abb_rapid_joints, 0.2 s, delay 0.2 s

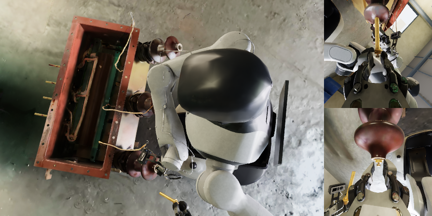R joints -8 -111 -20 -88 125 39 -61, 195 240 868, 23 29 -93, -25 -90 -35, 24. L joints 162 -63 -138 -108 -50 7 -79, 90 376 954, 53 -75 -40, 68 9 73, 16. Camera 198 162 2134, 3 -17 -99, -98 -18 0
T_ROB_R: MoveAbsJ [-8.5,-111.2,-20.2,-87.5,125.4,38.9,-60.8], vmax, fine, tool0;
T_ROB_R: g_MoveTo 23.7;
T_ROB_L: MoveAbsJ [161.7,-62.6,-137.5,-107.5,-50.5,7.0,-79.3], vmax, fine, tool0;
T_ROB_L: g_MoveTo 16.0;

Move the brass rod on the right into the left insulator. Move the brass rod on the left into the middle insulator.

T_ROB_R: MoveAbsJ [-8.3,-115.8,-17.5,-82.8,135.4,43.3,-63.1], vmax, fine, tool0;
T_ROB_R: g_MoveTo 22.8;
T_ROB_L: g_MoveTo 0.0;
